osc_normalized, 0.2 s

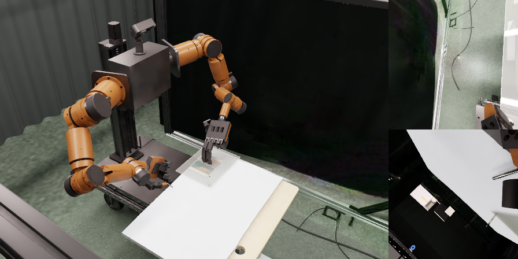R 295 -253 3, 93 -11 -34, -10 -99 5, 0, tips -95 -88 132, -86 -95 129, -43 -76 100, -37 -90 42, -19 -109 34. L 339 156 32, -9 41 -91, 72 -61 -35, 151, tips -95 46 167, -185 204 102, -161 229 98, -37 91 43, -18 109 35. Camera 1210 -1358 1351, -46 68 -56, 83 56 0

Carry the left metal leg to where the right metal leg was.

[0.030, 0.006, 0.130, 0.041, 0.057, -0.045, 1.00, 0.000, 0.000, 0.000, 0.000, 0.000, 0.000, 0.000, 0.000, 0.000, 0.000, 0.000, 0.000, 0.000, 0.000, 0.000, 0.000, 0.000, 0.000, 0.000, 0.000, 0.000, -1.00, 0.000, 0.000, 0.000, 0.000, 0.000, 0.000, 0.000, 0.000, 0.000, 0.000, 0.000, 0.000, 0.000, 0.000, 0.000]
